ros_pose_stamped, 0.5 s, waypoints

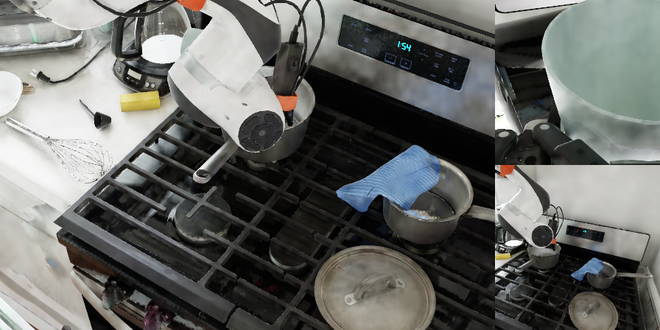R 600 -109 222, 57 76 -30, -37 -8 -92, 76. Camera -151 -819 1008, 52 45 -73, 65 -76 0
pose: {position: {x: 0.5997, y: -0.1091, z: 0.2215}, orientation: {x: -0.726, y: 0.348, z: -0.114, w: 0.581}}
gripper: {position: 0.0764}

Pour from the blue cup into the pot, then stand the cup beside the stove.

pose: {position: {x: 0.6058, y: -0.1129, z: 0.2217}, orientation: {x: -0.726, y: 0.347, z: -0.120, w: 0.582}}
gripper: {position: 0.0368}
